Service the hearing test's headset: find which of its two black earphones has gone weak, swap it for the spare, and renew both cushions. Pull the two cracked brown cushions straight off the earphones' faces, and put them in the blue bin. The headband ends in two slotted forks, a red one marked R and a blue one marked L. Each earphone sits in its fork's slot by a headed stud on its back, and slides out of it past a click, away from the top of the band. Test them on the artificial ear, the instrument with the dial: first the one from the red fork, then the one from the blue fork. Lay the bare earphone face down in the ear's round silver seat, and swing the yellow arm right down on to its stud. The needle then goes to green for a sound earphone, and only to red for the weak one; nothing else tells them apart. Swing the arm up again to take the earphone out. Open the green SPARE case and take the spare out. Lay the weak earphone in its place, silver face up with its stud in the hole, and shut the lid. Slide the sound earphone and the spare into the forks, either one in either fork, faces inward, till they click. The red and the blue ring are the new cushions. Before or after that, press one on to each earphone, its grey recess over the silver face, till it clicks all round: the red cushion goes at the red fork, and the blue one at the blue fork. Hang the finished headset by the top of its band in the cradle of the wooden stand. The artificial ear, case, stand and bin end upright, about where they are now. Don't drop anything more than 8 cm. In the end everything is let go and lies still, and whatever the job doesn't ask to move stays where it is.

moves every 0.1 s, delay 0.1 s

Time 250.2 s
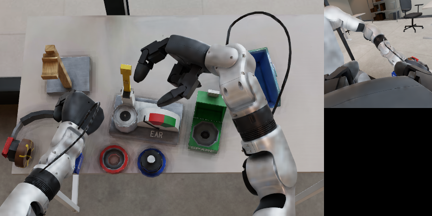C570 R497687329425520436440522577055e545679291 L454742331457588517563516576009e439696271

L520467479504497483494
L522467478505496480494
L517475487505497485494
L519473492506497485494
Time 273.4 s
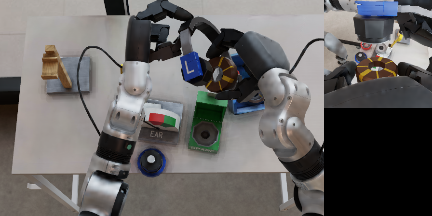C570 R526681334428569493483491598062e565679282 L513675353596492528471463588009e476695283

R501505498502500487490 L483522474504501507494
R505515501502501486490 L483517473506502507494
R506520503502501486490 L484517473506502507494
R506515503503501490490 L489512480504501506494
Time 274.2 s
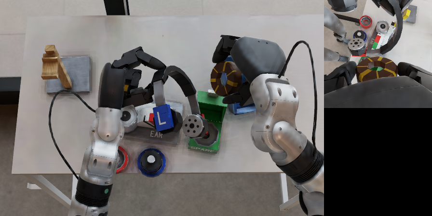C570 R531692336450587498479491597062e567679280 L500691336596505527478456587009e466711268

R516522508503501490490 L484507481504502503494
R519526510503501489490 L478508479503502502494
R522532511503500486490 L471512475
R516521509503500490490 L479505483
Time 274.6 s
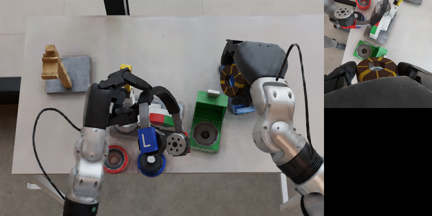C570 R536701339462593501478490597062e568682279 L493695328596508525481453586009e461714260

R515521508502500490490 L478502483
R516525509503500489490 L473503480502501499494
R519531510503500487490 L466506476
R515523507502500490490 L475502483
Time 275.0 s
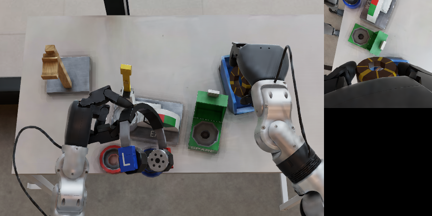C570 R542711342476597504476490597062e567685279 L484698320597507524482452586009e456716251

R516524508502500490490 L474501483501501498494
R518528510503500488490 L469503481501501497494
R521534511503500486490 L463506478500501497494
R523535511503501485490 L466503488500501494494
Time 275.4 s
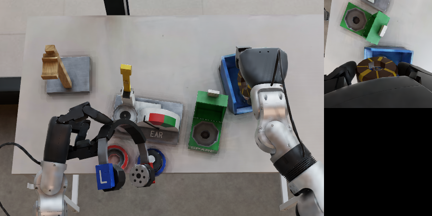C570 R546719345488599507474490596062e565687279 L476699314597505522483451586009e452716246

R523533510503501486490 L470503498498500492494
R521529508502501488490 L474504504497499491494
R518523506501500490490 L478504504497499493494
R514519504501500492490 L482503506497499494494
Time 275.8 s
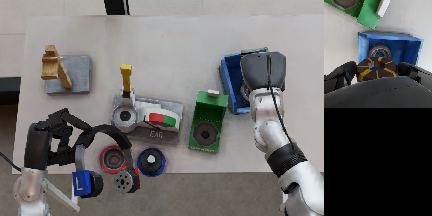C570 R552729349502599511473490596062e562691280 L468700314598497521480454587009e450715245

R512516504501500493490 L485503507497499494494
R510513504501500494490 L487502507497499494494
R509511502501501495490 L488502506498499495494
R508508502501500496490 L489502505498499496494
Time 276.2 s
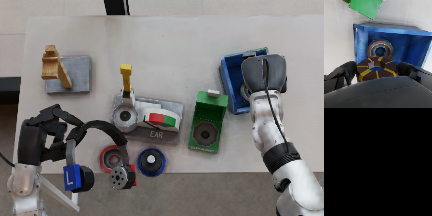C570 R555734350509599512472491596062e559692281 L466700316597491521477457588009e450715247

R507507502501500496490 L490502505498499496494
R507508502500500496490 L490502504498499496494
R506507502500500496490 L490502504498499497494
R505505502 L491502503499499498494
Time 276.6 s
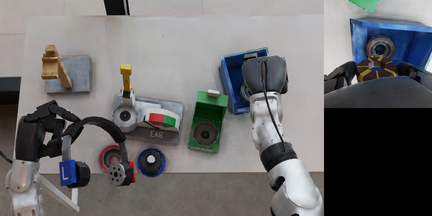C570 R556737351512598513472491596062e557693282 L464700318597487520476460588009e450715249

R504503501 L492501502
R503501500 L493501501
R502501500 L494501500
L494501500
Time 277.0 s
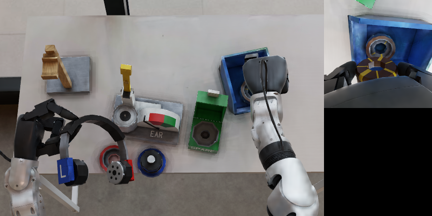C570 R557737351513598513472491596062e556693282 L463700319597486520476460588009e450715250

L495500499
L495500499
L496500499
L497501500
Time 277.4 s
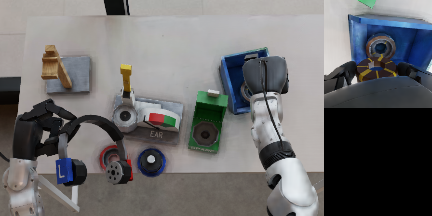C570 R557738351514598513472492596062e556693282 L463700319597486521475460588009e449715250

L498501500
hold
hold
hold
R500499500501500500518
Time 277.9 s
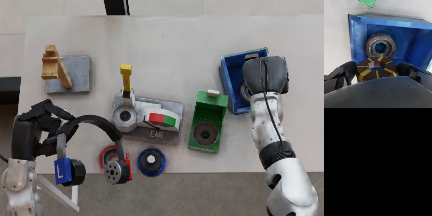C570 R557738351514598513472492596062e556693282 L462700319597486521475460588009e449715249

R500499500501500500518
R500500500500500500513
R501502499499501500510
R501502499499501500508
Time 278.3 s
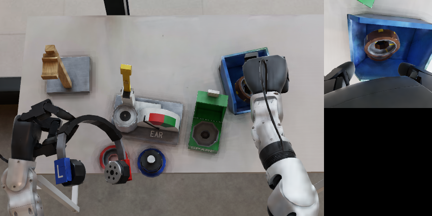C570 R558737352515598513472491596069e556693282 L462700319597486521475460588009e449715249

R498501499500500500506
R498500499500500500506
R499501499500500500505
R502501499500500500505
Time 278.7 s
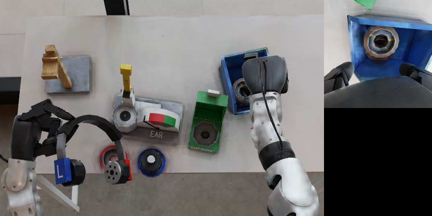C570 R557737352514598513472491596070e556693282 L462700319597486521475460588009e449715249

R502501499500500500505
R501493495500500500505
R500484491500500500505
R489474490499500505500
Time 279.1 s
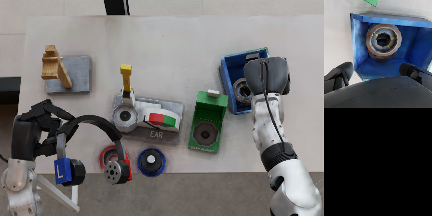C570 R559736350515598512473492596070e559693281 L462700319597486521475460588009e449715249

R476469493499499510500
R480476496499500509500
R477478498498501512496
R472475501497501515500
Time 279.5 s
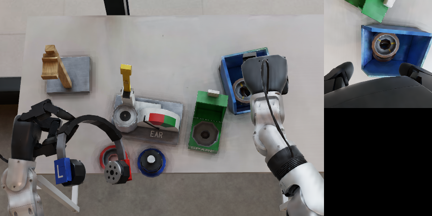C570 R552728347505599509473493596071e563690280 L462700319597486521475460588009e449715249

R473475502498501515500
R472475501498501515495
R469473501497500517495
R471474501497500516500
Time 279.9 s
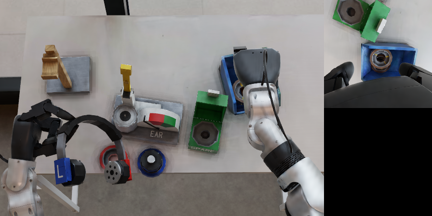C570 R542720347488599504475493597068e562688281 L462700319597486521475460588009e449715249

R471474501497501516493
R468474500497501517494
R471475501497500515495
R472475501497501515493 L507495503502497499494
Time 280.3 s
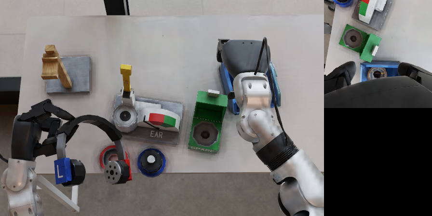C570 R532712346470596499477494597063e559686284 L462700319597486521475460588009e450715250

R470473501497501517494 L513489507504495499494
R473476500497501515495 L516488508505495500494
R470472500496501517493 L525479514509491500494
R464468500495501520493 L534471519512488500494
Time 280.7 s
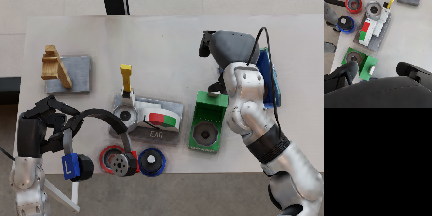C570 R522704346454589495479495598057e554683287 L466697322594483529467457584009e453715252

R459465500495501523490 L541465522514486500494
R459465499494501523493 L541464523514485501494
R464468499495501521492 L539468521513486501494
R468471500495501519494 L535472518512487501494
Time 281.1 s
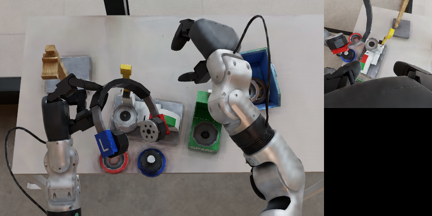C570 R508693346433573489481497598048e547680290 L479684331588476542452445569009e461715258

R481482500497501512500 L523485510507492501494
R491490500499501505500 L513494503504497502494
R498496500 L507497500
R497496500 L507496499
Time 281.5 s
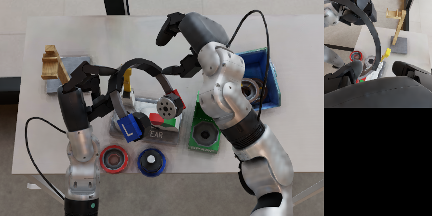C570 R504689346426566488483499599046e544679292 L483682334584475547448442562009e465714262

R496496500 L507496499
R496496499 L507495499
R497496499 L505496499
R498497500 L503497499
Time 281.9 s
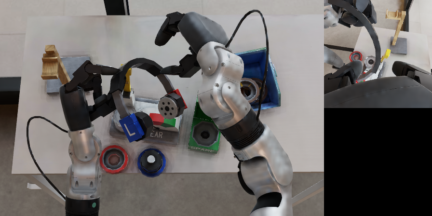C570 R503689345426566488482498598046e543678292 L484681334585475547449440562009e466714262

hold
hold
hold
hold
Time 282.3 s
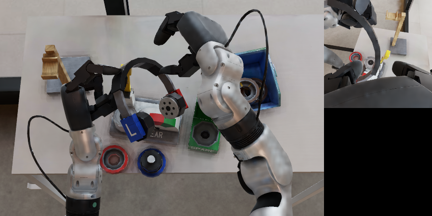C570 R503688346426566488482498598046e543678292 L484681333585475546449440562009e466714262

R497503499
R494506499
R491509499
R491512499500500500500
R493512500
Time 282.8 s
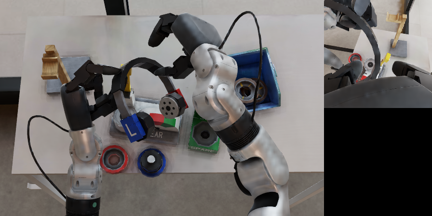C570 R499690345426566487481498598046e542679292 L484680333585475546449440561009e466714262

R495510500
R497506500
R498507500
R498508500
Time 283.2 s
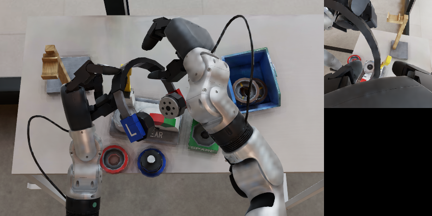C570 R497692345425565487481497598046e540681291 L484680333585475546449440561009e466714262

R497509500
R497509500
R498508500
R501506500
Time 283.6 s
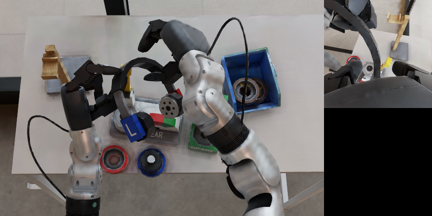C570 R495694344425565487481497598046e539682291 L484680333585475546449440561009e466714263

R502505501
R502504501499500499460
R503504501499500499460
R502503500500500499469
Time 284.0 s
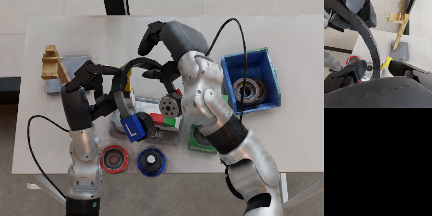C570 R495694344425565486480498598013e539682291 L484680333585475546449440561009e466714263

R501502500500500499486
R502501501501501499494
R502501501500501500494
R502501501500501500494
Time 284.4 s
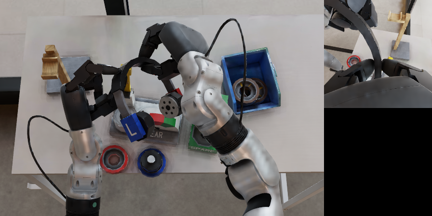C570 R495695344426565486480498598009e539682291 L484681334585475547449440562009e466714263

R502501501
R502501501
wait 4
L500500500500500500536
L500500500500500500536
L500501500500500500529
R495497497 L499503501498500500519
R494496497 L499503501498500500513
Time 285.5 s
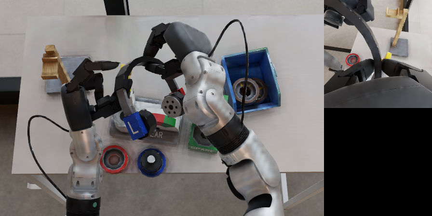C570 R497696345426566488483498599009e539683291 L485680333585474546449439561032e466714263

R495496498 L499503502498500500509
R497497499 L499502501499500500507
R497498499 L500501500500500500506
R498499499 L500501500500500500505
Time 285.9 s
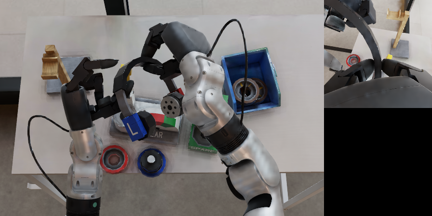C570 R496695345426566487482498598009e539682291 L485680333585474546449440561036e466714263

L499501501500500500505
L500501501499500500505
L500501500500500500505
R502494493500496503494 L492503496500500500505
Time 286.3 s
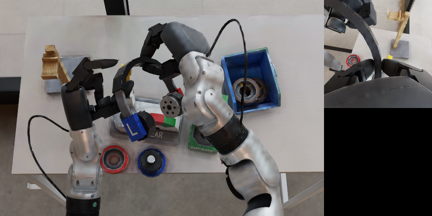C570 R496695345426566487481498598009e540683291 L484681334585475546449440562036e465714262

R505489486499493507494 L484505491500500500505
R509483477499489511494 L478506487499502500505
R511479471499486513494 L478504485499504501505
R508483477500489510494 L485501489500503501505
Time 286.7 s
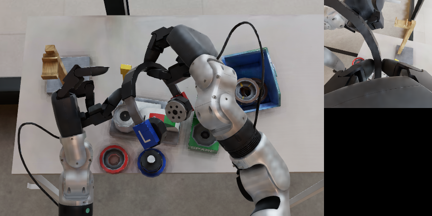C570 R499690338421558478471496596009e546684290 L478684330586477545451441564036e462715259

R507481477500488511494 L498500491497508502507
R509480474499487513494 L509500493494513504507
R509484480499490511494 L508501494495511504506
R508482478500489512494 L511501494494513504507
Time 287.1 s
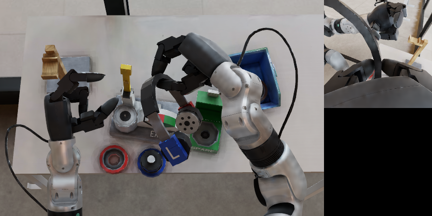C570 R502683329418546465457491590009e553687287 L480684327592483534463443573038e458715258

R510480474500487513494 L513500493493516506507
R513478472501485515494 L516500492491519507508
R512478473503485516494 L517501492491519507507
R510482477505486517494 L517501492490519506508
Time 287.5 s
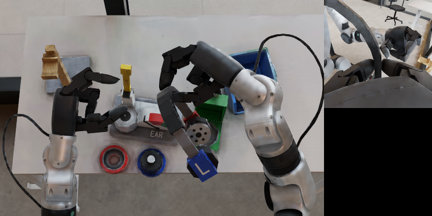C570 R505677321418534453446483582009e556690284 L485684325598492516482448583041e455713260

R510484480506486517494 L516501492490519507508
R508486484509487517494 L516502492490520507508
R507489486510488517494 L515502492490520507508
R506491488510489518494 L515503493489519506508
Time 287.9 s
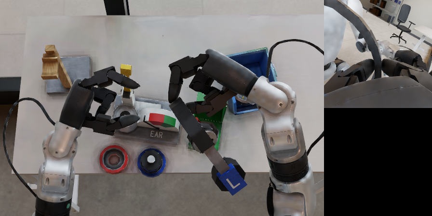C570 R508671315421523443439464570009e556694282 L492685322600502491509457590044e452710265

R506492489510489517494 L514503493489518506508
R506492489511489517494 L514503493489518506508
R507493489511489517494 L514503494490519507508
R507493489510488518494 L514503494490519507508
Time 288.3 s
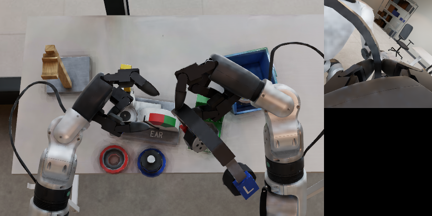C570 R510668311426515434440440553009e552699280 L499686318593508464537471588048e451705271

R506494489510489517494 L513503495490518507508
R505497493506493511494 L508502497492511504507
R504498495504495509494 L506501498493509503508
R503499495503495507494 L506500498494509503507
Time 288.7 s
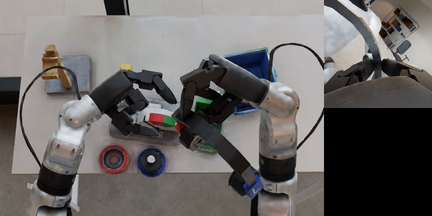C570 R511666309430512430445429543009e549700280 L502687316586510449552481583051e452702276

R503499495503494508494 L506499498495509503506
R502499496502495506494 L504499499496507502505
R501500498501497504494 L504498499496507502506
L505497499496507502506
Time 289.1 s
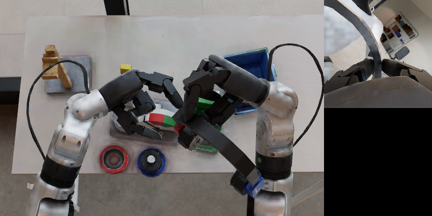C570 R511665308432510427448423537009e548701280 L505688315579511439562488578052e453699278

L506497499495508502506
L505498500496506501506
L502498501498502500505
L500496501499500498505
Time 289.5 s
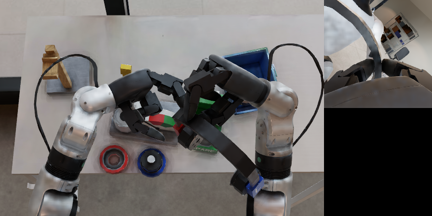C570 R512665308433510427449423537009e548701280 L507688314573510433568493573053e455697281

L499495502500500498505
L499495502500500498505
L498495502500499498505
L499495502501499498505
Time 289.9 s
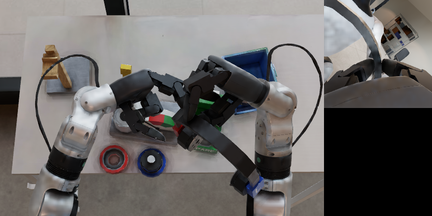C570 R511665307433509426448423537009e548701280 L507688314573510432568494573054e455697281

L499495502501499498505
L499497501501500499505
L499498501
hold
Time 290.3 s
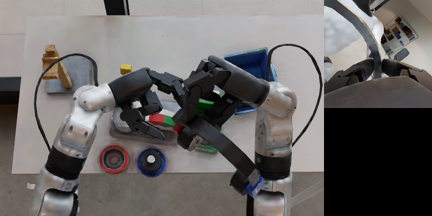C570 R511665307433509426448423537009e548701280 L507687315574509433568492573054e455697281

hold
hold
hold
L505501495499500501500
L509501492499501502500
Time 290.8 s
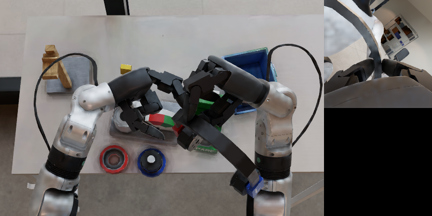C570 R511665307433509426448423537009e548701280 L507687315574509433568492573054e455697281

L510502491499501503500
L508503492499501503500
L507503492
L507503493499501502500
